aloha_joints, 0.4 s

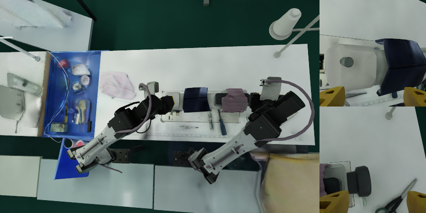R joints -49 97 123 -79 -14 -41, 286 -496 361, 57 -27 -78, -13 -96 24, 50. L joints -53 97 107 -60 -7 -60, 279 -108 312, 49 -44 -75, 2 -86 51, 50. Camera 137 -209 1151, 13 15 -98, 3 -99 -14
[-0.933, 1.685, 1.861, -1.040, -0.124, -1.047, 0.53, -0.853, 1.697, 2.141, -1.382, -0.245, -0.712, 0.53]

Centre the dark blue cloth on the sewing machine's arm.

[-0.918, 1.566, 1.814, -0.991, -0.141, -1.056, 0.53, -0.853, 1.697, 2.141, -1.382, -0.245, -0.712, 0.53]
